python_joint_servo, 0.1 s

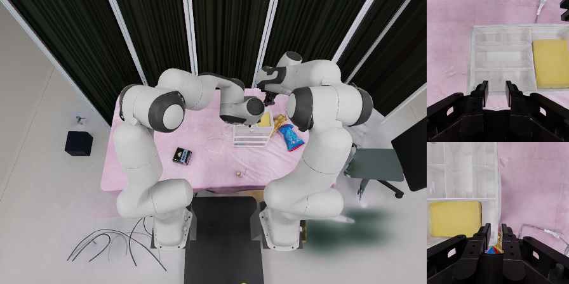R joints -8 21 8 -121 11 141 -143, 578 -228 286, 0 17 -99, 100 -3 0, 17. L joints 12 26 -52 -129 70 146 -137, 452 -108 286, 37 0 -93, -3 -100 -1, 26. Camera -193 35 1323, 45 2 -89, 1 -100 -2
right.servo_j([-0.144, 0.363, 0.142, -2.119, 0.194, 2.468, -2.489])
right.gripper.move(0.017)
left.servo_j([0.207, 0.459, -0.905, -2.259, 1.219, 2.544, -2.391])
left.gripper.move(0.026)

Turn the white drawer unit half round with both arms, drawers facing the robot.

right.servo_j([-0.154, 0.370, 0.148, -2.111, 0.199, 2.463, -2.511])
left.servo_j([0.187, 0.473, -0.895, -2.240, 1.232, 2.539, -2.421])
